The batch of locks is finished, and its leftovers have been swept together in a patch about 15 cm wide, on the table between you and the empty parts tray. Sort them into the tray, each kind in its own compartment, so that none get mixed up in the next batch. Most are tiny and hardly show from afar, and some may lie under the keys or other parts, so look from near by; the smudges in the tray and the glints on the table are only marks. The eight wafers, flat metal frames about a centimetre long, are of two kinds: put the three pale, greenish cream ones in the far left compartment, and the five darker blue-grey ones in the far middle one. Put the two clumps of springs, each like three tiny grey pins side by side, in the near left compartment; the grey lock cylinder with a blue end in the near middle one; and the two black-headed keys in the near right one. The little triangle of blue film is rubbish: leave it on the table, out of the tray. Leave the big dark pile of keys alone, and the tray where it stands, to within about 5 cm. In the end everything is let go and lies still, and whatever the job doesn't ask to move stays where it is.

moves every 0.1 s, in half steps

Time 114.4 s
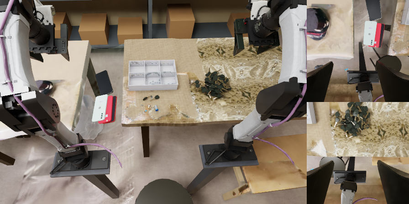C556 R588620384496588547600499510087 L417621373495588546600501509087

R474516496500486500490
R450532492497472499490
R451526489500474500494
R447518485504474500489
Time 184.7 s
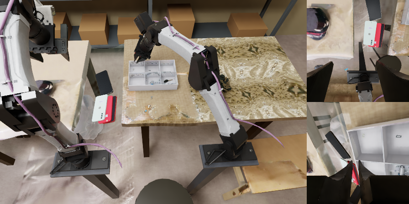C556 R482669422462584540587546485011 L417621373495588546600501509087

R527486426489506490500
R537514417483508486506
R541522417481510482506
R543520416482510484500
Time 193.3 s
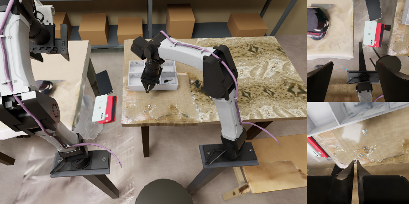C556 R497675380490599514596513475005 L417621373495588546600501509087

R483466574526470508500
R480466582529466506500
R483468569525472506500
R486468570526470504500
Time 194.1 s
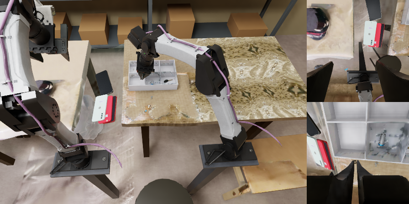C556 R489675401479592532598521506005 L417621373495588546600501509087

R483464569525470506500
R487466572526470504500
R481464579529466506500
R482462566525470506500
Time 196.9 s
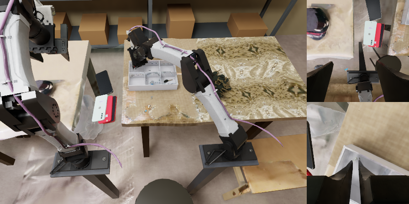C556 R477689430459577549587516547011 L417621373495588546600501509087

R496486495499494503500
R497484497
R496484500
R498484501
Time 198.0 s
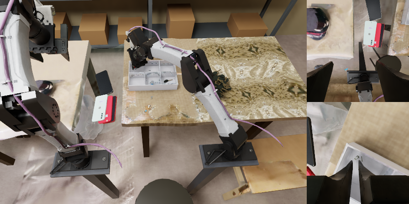C556 R477689429457578547585517549011 L417621373495588546600501509087

R497486503
R499488503
R499488503
R498490501
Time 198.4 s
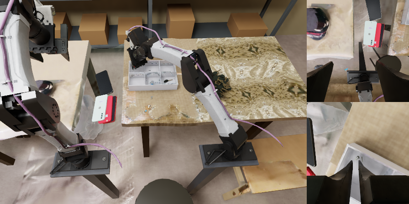C556 R477688429457577547585518549011 L417621373495588546600501509087

R498492501
R498492501
R500492500
R500492500
R500494500
R500494500
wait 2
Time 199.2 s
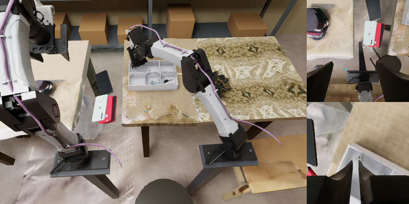C556 R476687429457577547585518549011 L417621373495588546600501509087

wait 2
R500476500503500501500
R498450501504500505500
R497428503508500507500
R493414508510500508500
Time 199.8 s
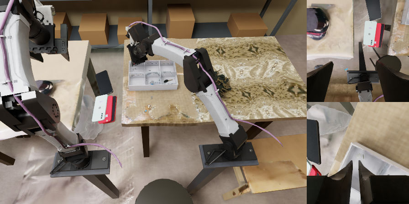C556 R477682429456576548585518549011 L417621373495588546600501509087

R496418502508500507500
R500430496
R512454474
R519470460
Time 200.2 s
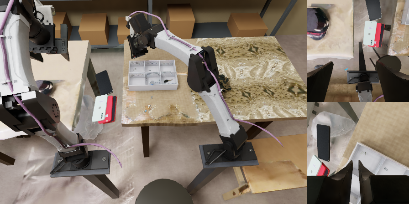C556 R478667428453572551584519550011 L417621373495588546600501509087

R527492444496498495500
R525514434493494490500
R525534431490486483512
R527544430487480477512
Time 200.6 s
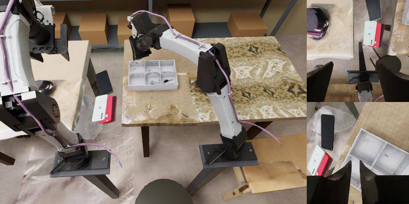C556 R482663418453574549583518553019 L417621373495588546600501509087

R530542431487476473507
R530538431489472472500
R527534430489470472500
R529532429489468472500
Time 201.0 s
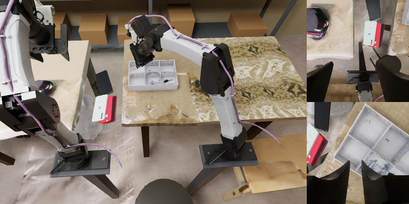C556 R486665409458581540579511560022 L417621373495588546600501509087

R529534429489468472500
R529534429487468473500
R529534429487468473500
R529534429487470473500
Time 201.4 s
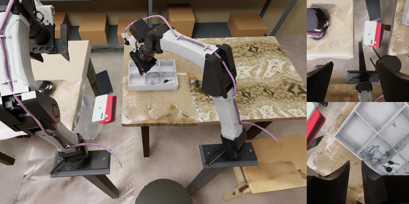C556 R491666397465589529569504572022 L417621373495588546600501509087

R531534429487470473500
R531534429487470473500
R534534429487468471500
R534532429487468471500
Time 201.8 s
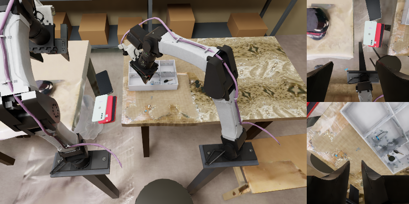C556 R495666386473595518558501581022 L417621373495588546600501509087

R533534432489470472500
R533536434489470472500
R534554436488470468500
R534570440485470467500
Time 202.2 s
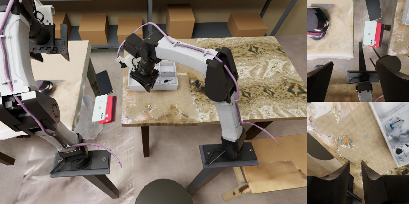C556 R499669375482598509545500589022 L417621373495588546600501509087

R530564460487478473500
R527574472489480472500
R524582480489482472500
R526594479486482469500
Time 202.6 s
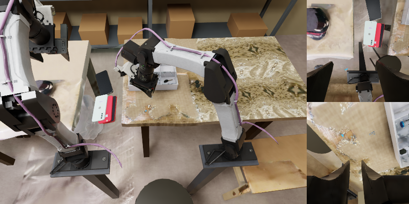C556 R500671371486599507538499593022 L417621373495588546600501509087

R524590480486484469500
R526590484487490473500
R524584489490494478500
R520580491491496480500
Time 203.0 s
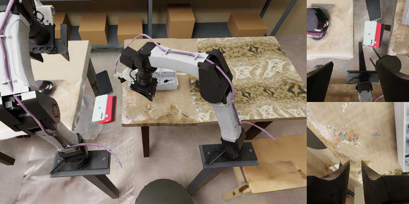C556 R501677370492600503533500594022 L417621373495588546600501509087

R518580492491496480500
R520580491491496480500
R520580491491496480500
R520578491492496482500
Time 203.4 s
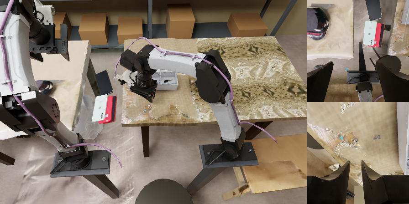C556 R501680370493600503533500594022 L417621373495588546600501509087

R520576491492496482500
R521570488492496482500
R521566488492498482500
R520562491492498482500
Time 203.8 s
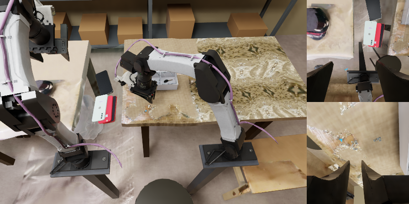C556 R501682370493600503533500594022 L417621373495588546600501509087

R520560491492498482500
R519560489492498482500
R520558491492498484500
R517550490493498485500
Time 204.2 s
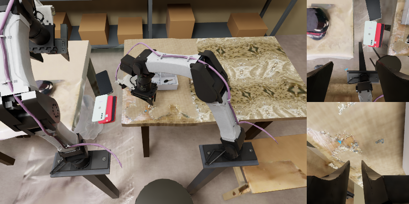C556 R502686369498600500533500595022 L417621373495588546600501509087

R513532494496498491500
R504512498
hold
hold
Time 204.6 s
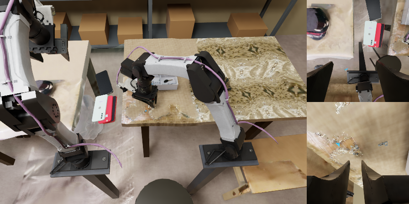C556 R504689369501600499532500595022 L417621373495588546600501509087

hold
R498510501
R496516502
R498520501
R502516499
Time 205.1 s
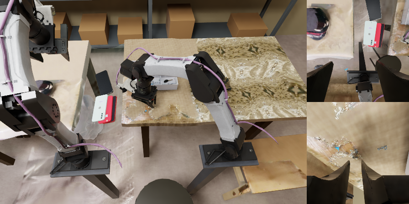C556 R503691369500600500532500595022 L417621373495588546600501509087

R501516497
R501516497
R501520497
R504518498
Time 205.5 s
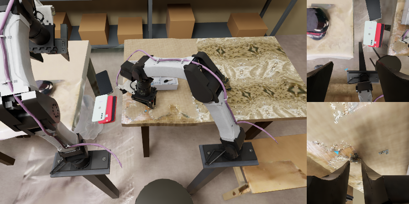C556 R502693369500600500532500595022 L417621373495588546600501509087

R504512498
R504506498
R504506498
R504506498
R504506498
R504506498
R504504498
R504504498
R504504498
R504504498
R504504498
R504504498
R504506498
R502504499497500499494
R502502499497500499494
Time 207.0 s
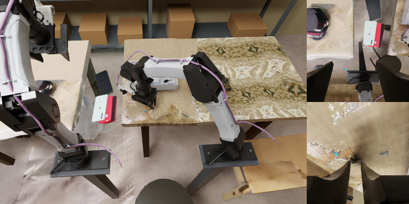C556 R503694369501600500531500595019 L417621373495588546600501509087

R501502497497500499489
R500502496497500499490
R498502496497500499492
R498502496496500500494
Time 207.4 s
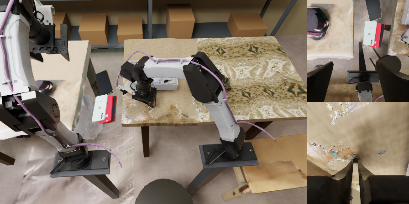C556 R503694370501600501531499595010 L417621373495588546600501509087

R498502496496502500495
R498502496496502500495
R497502495496500500504
R497502497
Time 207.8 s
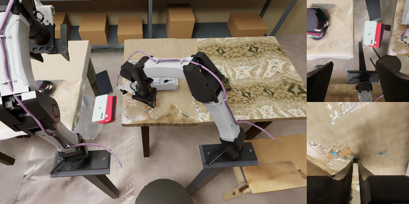C556 R503694370501600501531499595010 L417621373495588546600501509087

R497502497
R497502497
R496502495
R496502495
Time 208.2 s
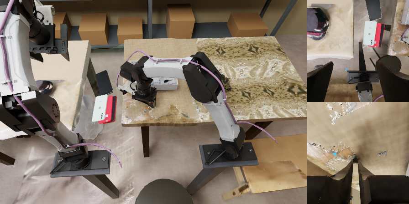C556 R503694370502600500531499595010 L417621373495588546600501509087

R497502497
R488462503506500513500
R476424511513500523500
R477384513518504525500
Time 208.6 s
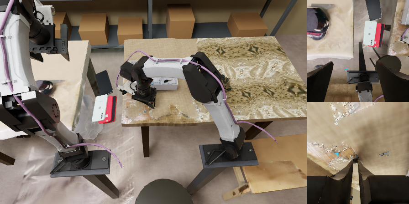C556 R502694369501600499531501595010 L417621373495588546600501509087

R482346519526508528500
R483356525527508525500
R485380558530508526500
R494410582529510520500
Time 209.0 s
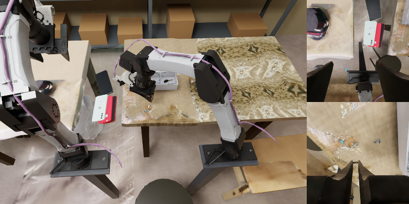C556 R499681371491600504533499595010 L417621373495588546600501509087

R503424593527510516500
R508432609529510515500
R510446612528508513500
R509458610527508510500
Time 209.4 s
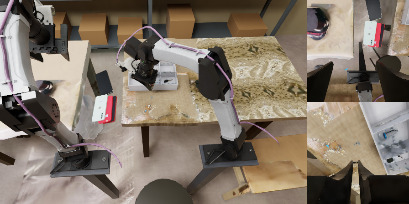C556 R499675384484598511538496592010 L417621373495588546600501509087

R510464612527508510500
R509462615527508510500
R511458614528508509500
R511456614528508509500
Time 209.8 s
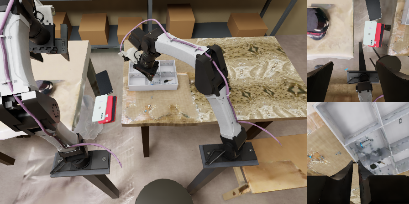C556 R500676399480596518542492591010 L417621373495588546600501509087

R511454614528508509500
R510454612528508509500
R512454613528508509500
R514456612528508507500
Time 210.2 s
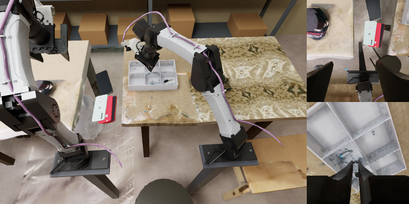C556 R499675414476594526545488588010 L417621373495588546600501509087

R516456611526510508500
R519482595523510507500
R518504578523508507500
R517514560520508504500
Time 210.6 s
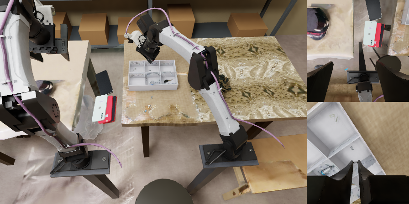C556 R499678428471589535549483585010 L417621373495588546600501509087

R521510532513506499500
R516504521510504498500
R513504514510504498500
R510502513510504498500
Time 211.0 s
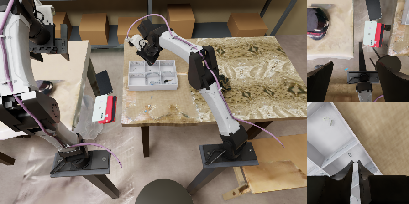C556 R499684430471589536549482585010 L417621373495588546600501509087

R510498508508504498500
R509488509510502498500
R507484510510502498500
R506482508511502499500
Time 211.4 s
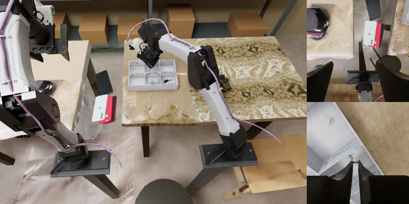C556 R499688430471589535549482585010 L417621373495588546600501509087

R504484509511502499500
R507486506508502498500
R503472512511502499500
R503468512511502499514
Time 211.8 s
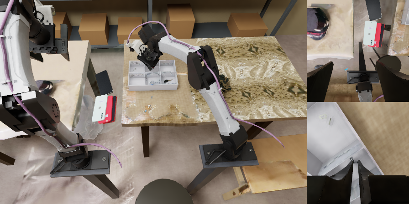C556 R499691429471589535549483586010 L417621373495588546600501509087

R506468513511504499510
R506468513511504499506
R506468513511504499500
R508468512511504499500
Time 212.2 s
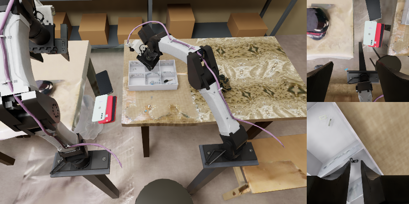C556 R499691430471589535549482585020 L417621373495588546600501509087

R509470509510504498500
R506468508508502498500
R506466508509502500500
R503466507507502501500
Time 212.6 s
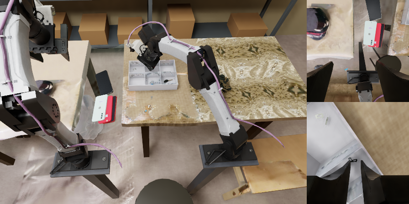C556 R500691430472589536549481585020 L417621373495588546600501509087

R501468506505500502500
R498476505
R497486503
R496492502
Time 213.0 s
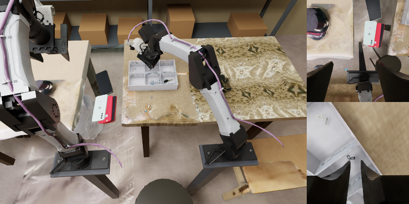C556 R500688431472588538550479584020 L417621373495588546600501509087

R496492502
R495492504
R495492504
R495496503
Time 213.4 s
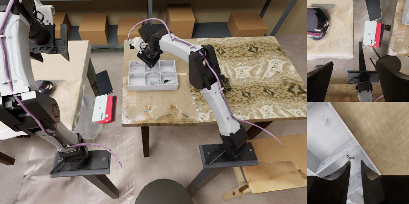C556 R500687431472588539550479584020 L417621373495588546600501509087

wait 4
R502504499
R499456503506500504500
R497410503510500508500
R498384486504504505500
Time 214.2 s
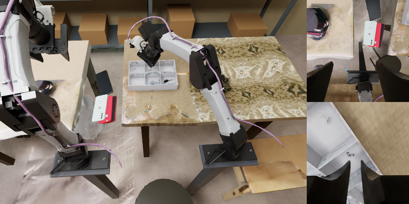C556 R500685430472588538549479584020 L417621373495588546600501509087

R495370469497506499500
R491410447493508499494
R483470435493508499494
R494534421480510490500
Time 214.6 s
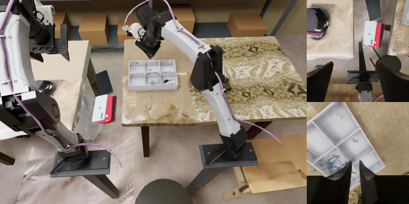C556 R499664422472589537550481584014 L417621373495588546600501509087

R505544414476512487500
R508530413479512488500
R511516414482512490500
R508508413485512491500
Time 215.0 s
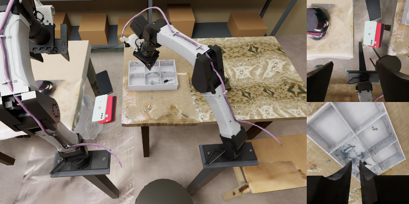C556 R498668408478593528551487585014 L417621373495588546600501509087

R509510410482512490500
R511516414482512489500
R510520412482514489500
R511522409481514487500
